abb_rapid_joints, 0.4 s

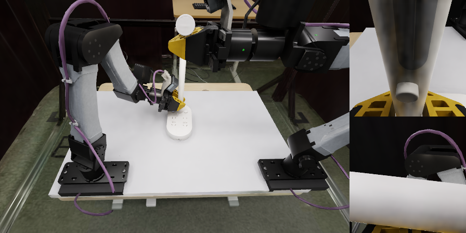R joints 76 63 57 5 -13 10, 52 73 399, 0 100 -1, 98 0 -18, 0. L joints -25 107 35 38 64 31, 259 29 84, -4 -97 -25, -100 4 1, 22. Camera -275 87 541, 70 -4 -71, -3 -100 2
T_ROB_R: MoveAbsJ [76.5,63.2,57.3,5.4,-13.2,10.3], vmax, fine, tool0;
T_ROB_R: g_MoveTo 0.0;
T_ROB_L: MoveAbsJ [-24.6,107.2,35.1,37.8,64.1,31.2], vmax, fine, tool0;
T_ROB_L: g_MoveTo 21.5;

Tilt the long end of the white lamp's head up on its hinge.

T_ROB_R: MoveAbsJ [70.7,66.5,71.0,-5.6,-16.8,27.9], vmax, fine, tool0;
T_ROB_L: MoveAbsJ [-24.6,107.2,35.5,36.9,62.9,32.1], vmax, fine, tool0;
T_ROB_L: g_MoveTo 0.0;
